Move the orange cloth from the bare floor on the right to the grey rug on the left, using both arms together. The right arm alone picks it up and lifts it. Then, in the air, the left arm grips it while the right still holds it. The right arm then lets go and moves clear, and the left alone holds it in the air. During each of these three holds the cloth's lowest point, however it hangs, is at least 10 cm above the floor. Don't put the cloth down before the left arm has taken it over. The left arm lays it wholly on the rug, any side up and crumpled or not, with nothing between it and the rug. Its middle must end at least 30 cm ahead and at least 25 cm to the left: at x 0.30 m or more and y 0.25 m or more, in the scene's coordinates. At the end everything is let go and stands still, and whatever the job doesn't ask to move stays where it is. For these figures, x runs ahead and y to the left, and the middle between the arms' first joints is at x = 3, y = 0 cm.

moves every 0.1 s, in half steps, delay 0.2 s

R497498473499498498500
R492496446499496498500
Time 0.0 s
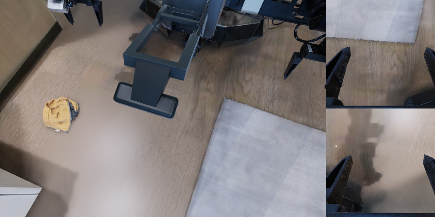C567 R435616370498598479402502520093 L589611314494595470406505533094

R480502401499492498500
R473508374499490498500
R463526365501490496500
R451540371500490500500
R453558379497488492500
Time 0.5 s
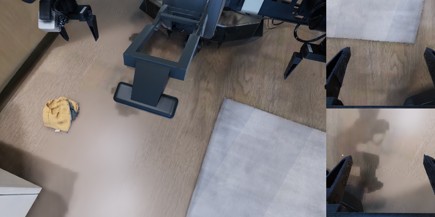C567 R432616351503598478401507514093 L589611314494595470406505533094

R434568391500492500500
R423582408502494499500
R425588415498492494500
R410596437499492498500
R407598449497492499500
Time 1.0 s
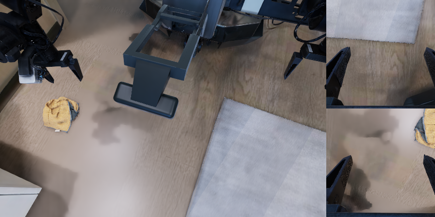C567 R420631324511597477401513505093 L589611314494595470406505533094

R397598469497492499500
R395598482497492499500
R388596506497494499500
R388592518497492497500
R405572525
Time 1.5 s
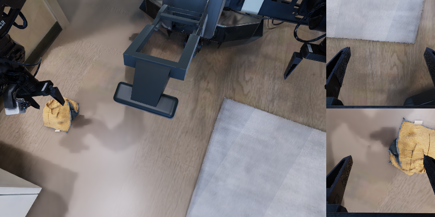C567 R400651315516596475401516498093 L589611314494595470406505533094

R425552523498496501500
R463524508
R481508500
R497500497
R497500497
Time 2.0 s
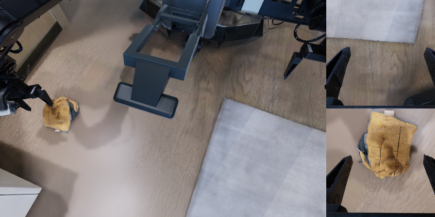C567 R381667320520595474402519494093 L589611314494595470406505533094

R497500497
R497500497
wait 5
R501520502511500501500
R503540503522502501500
R511572503535502499500
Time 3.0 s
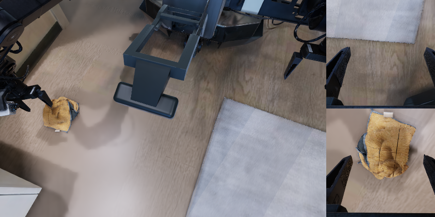C567 R380667319518595475402517493093 L589611314494595470406505533094

R516594503544502498500
R516586497528502497500
R515568495509500495500
R508558499
R506556500
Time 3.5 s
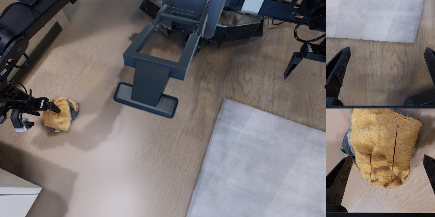C567 R380684320516599499401516498093 L589611314494595470406505533094

R507546502
R509536503
R509522503502500499460
R510518505502500499460
R504514507502502499460
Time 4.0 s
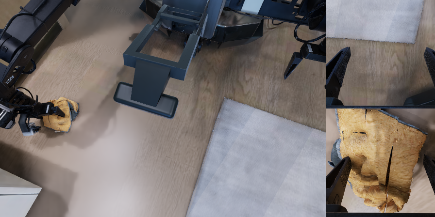C567 R380692319517599499402517497093 L589611314494595470406505533094

R501512508503502501460
R501510508503500501460
R501510508503500501460
R501508508502502499460
R501508508502502499460
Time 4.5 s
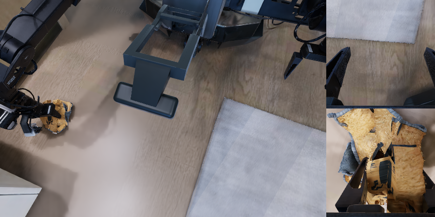C567 R381693319518598499402518498045 L589611314494595470406505533094

R503508508502500499460
R503508508
R503508508
R501508508
R501508508
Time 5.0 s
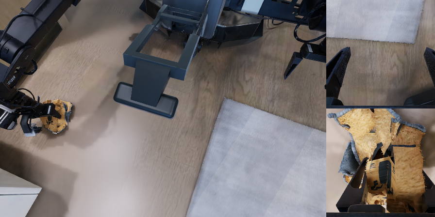C567 R381693319518598499402518498044 L589611314494595470406505533094

R503508508
R501508508
R501508508
R503508508
R501508508
R501508508
R501508508
R501508508
R501508508
R501482508 L490500489504492507500
R501456508 L480498479507484515500
R501408504 L462498462514474523500
R501372496 L451498449516466530500
R520360485501506502490 L445504442521464531500
R541368484502512499490 L440508446523464532500
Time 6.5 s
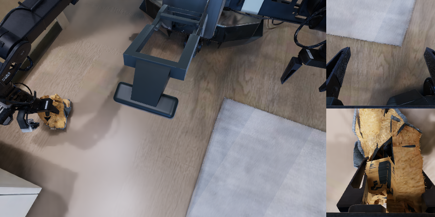C567 R382688322518598501402519498043 L586611311489596474402494521094

R575400485506536494490 L438512447525464530500
R590426485513558494490 L435514450525464530500
R618448482513564489490 L432520453528464527500
R632458479511564488490 L429522456530466526500
R640460477509562489490 L420526461532468525500
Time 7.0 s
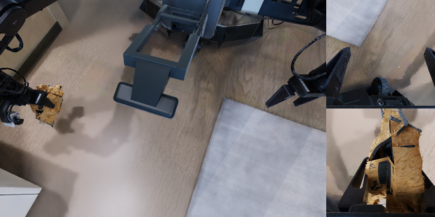C567 R395660318519598502407518531042 L570613297469594488408467477094

R639460475511562488490 L418528464533466523500
R641458474509560484490 L413530472535468522500
R639458475508560485490 L410532477537468522500
R640458477508562487490 L405532485539470521500
R642458478508562485490 L403534492540470518500
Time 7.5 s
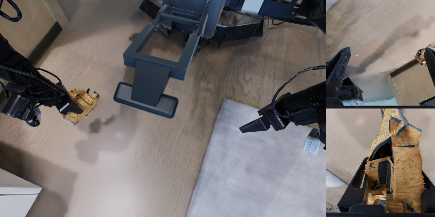C567 R426653313525597500443514581042 L551620289453588502429464439094

R642458478509560482490 L399530502539472516500
R641458480509560482490 L397530507540474514500
R640460479509560484490 L396526516540476514500
R642462484511560484490 L398526521540478512500
R616468487508546485490 L417518523532484508500
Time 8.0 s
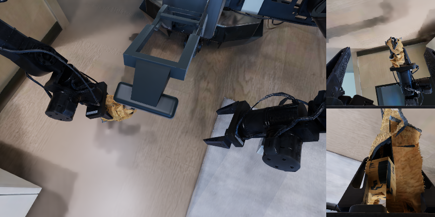C567 R457645307528596493502507600042 L527627289439577517454483413094

R589472487504534488490 L436512517523488507500
R544482492502518493490 L465504508510494505500
R519488494498504494490 L485500501
R501494496
R499494498
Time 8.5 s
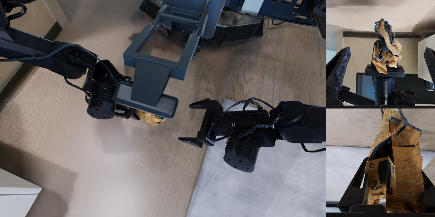C567 R478641305531594489534499594042 L512631293433570525466500406094

R499494498
R499494498
R499496498
hold
hold
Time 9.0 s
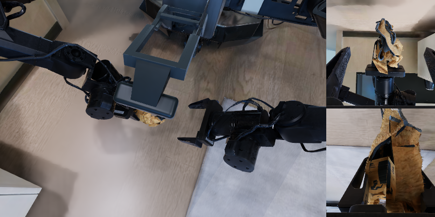C567 R478640305531594488534500594042 L512630293432569525466500406094

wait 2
L486504503
L475508506
L453514511
L439518514
L430518517
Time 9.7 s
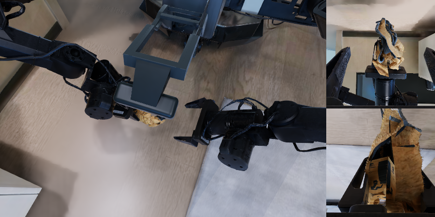C567 R478640305532594488534500594042 L510631294432569525465500406094

L430518519
L430518517
L429518515
L445516512
L459512509
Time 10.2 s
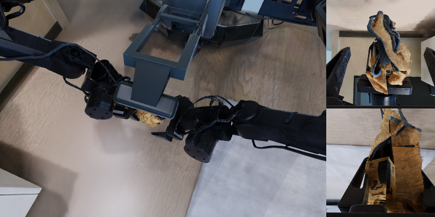C567 R478640305532594488534500594042 L492636298432569525465500406094

L480506503500500500460
L491500499500500500460
L499500496502500499460
L501500497502500499460
L502500499499500498460
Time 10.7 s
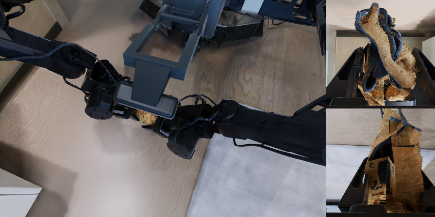C567 R478640305532594488534500594042 L485638300432569525465500406055

L503502501499500498461
L500500500500500500462
L500500500500500500462
hold
hold
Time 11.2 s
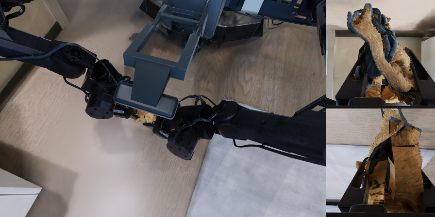C567 R478640305532594489533500594042 L485638299432569525466500406040

hold
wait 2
R500500500500500500540
R500500500500500500540
R500500500500500500540
R501500502502498499524
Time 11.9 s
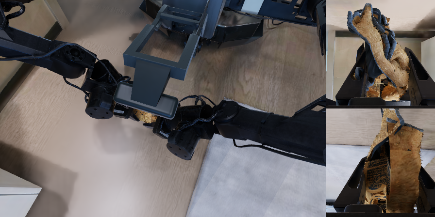C567 R478640305532594489534500594058 L485638299432569524466500406040

R501500502502500499510
hold
hold
hold
hold
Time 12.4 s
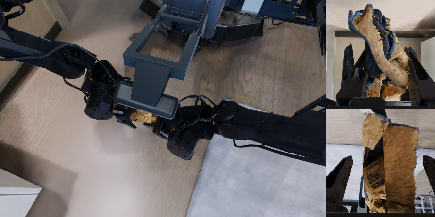C567 R478640304532594488534500594092 L485638299432569524466500406039

R484488508
R468478513
R441464518
R422456524
R404464523497500497500
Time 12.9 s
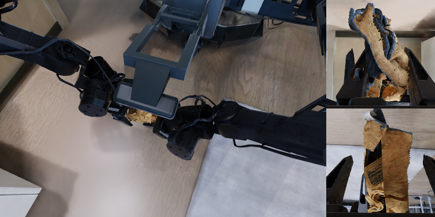C567 R474637306533594489534499594092 L485638299432569524466500406039

R399476521496500493500
R394484523497502497500 L525500485490504501490
R391488521497502499500 L549502471479510501490
R409492518498502501500 L589504443464516499490
R425498515500504506500 L611500423452520501490
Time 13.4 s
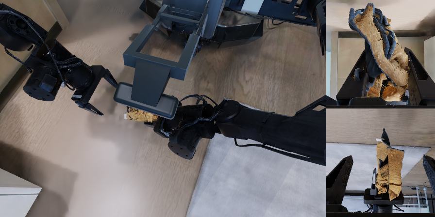C567 R453629311541590486533499594092 L487638299433570525462496408039

R459500509 L625502418449520500490
R480502504 L626502422451522499490
L627506426451522497490
L628506424449520498490
L628506424448520496490
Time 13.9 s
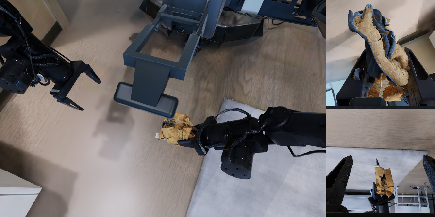C567 R442629314540591486535500594092 L514639282434574509445459428039

L631506425448520496490
L629516425446522497490
L629528425443524494490
L621558434461514492490
L615582445481506494490
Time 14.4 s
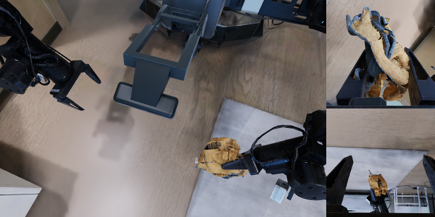C567 R442628314540591486534500594092 L543640263430571488435431468039

L598606453492502496490
L585616453496500495490
L569620460
L561620463
L536600475
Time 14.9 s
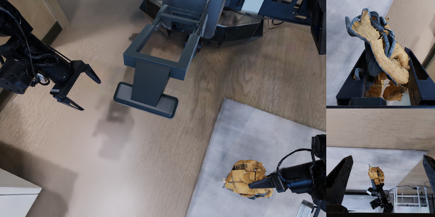C567 R442628314540591486534500594092 L566662251431571483432429481039

L518580485
L503554491
L497542492
L497524497
L500512500
